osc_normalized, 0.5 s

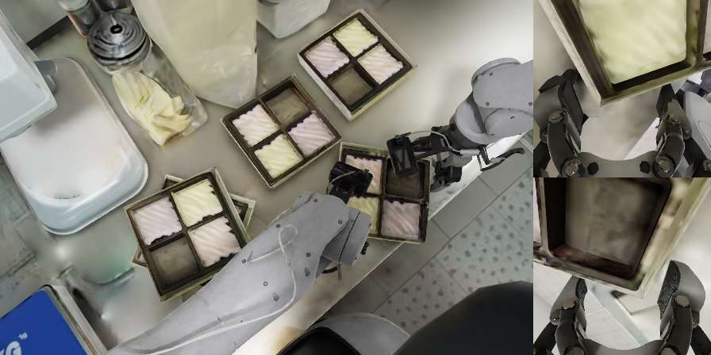R 238 -418 21, -1 23 -97, 84 -52 -13, 80. L 249 -197 20, -4 -23 -97, -89 -42 14, 78. Camera 225 -2 881, 22 -18 -96, -64 -77 0

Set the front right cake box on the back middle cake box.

[-0.004, 0.023, -0.009, -0.010, -0.002, 0.000, -0.21, -0.019, -0.029, -0.012, 0.003, -0.006, -0.007, -0.19]
